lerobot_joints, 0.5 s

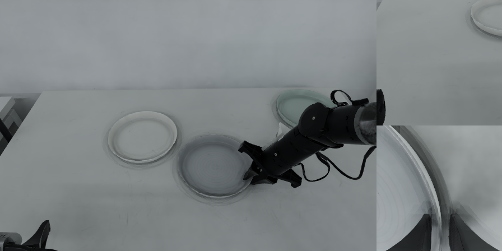R joints 19 107 -57 34 33 16, 331 -119 18, 16 36 -92, -39 -83 -40, 12. L joints -2 -1 1 2 26 -1, 171 306 111, 92 4 -38, 1 -100 -8, 88. Camera 0 26 510, 71 0 -70, 0 -100 0
{"right_j1.pos": 18.7, "right_j2.pos": 107.0, "right_j3.pos": -57.0, "right_j4.pos": 34.2, "right_j5.pos": 32.7, "right_j6.pos": 15.9, "right_grip.pos": 14, "left_j1.pos": -1.7, "left_j2.pos": -1.4, "left_j3.pos": 1.4, "left_j4.pos": 2.4, "left_j5.pos": 25.9, "left_j6.pos": -0.9, "left_grip.pos": 100}

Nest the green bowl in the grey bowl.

{"right_j1.pos": 10.9, "right_j2.pos": 99.2, "right_j3.pos": -61.4, "right_j4.pos": 26.5, "right_j5.pos": 42.6, "right_j6.pos": 27.6, "right_grip.pos": 21, "left_j1.pos": -1.7, "left_j2.pos": -1.4, "left_j3.pos": 1.4, "left_j4.pos": 2.4, "left_j5.pos": 25.9, "left_j6.pos": -0.9, "left_grip.pos": 100}
